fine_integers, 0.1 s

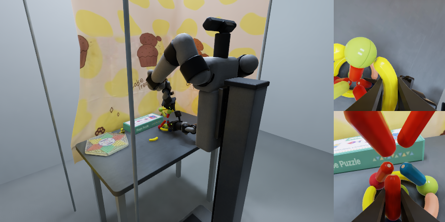R 468 -137 55, 98 10 -17, 8 -98 -16, 17. L 465 -174 163, -2 -50 -87, -83 -48 30, 17. Camera -452 658 607, 72 -60 -34, -64 -77 0
46775,-13705,5528,-22825,632,-18988,1704,46474,-17411,16343,23431,-12445,3104,1733

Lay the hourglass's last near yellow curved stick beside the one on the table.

46640,-13822,5386,-22857,663,-18971,0,46483,-17620,17001,23425,-12439,3114,0
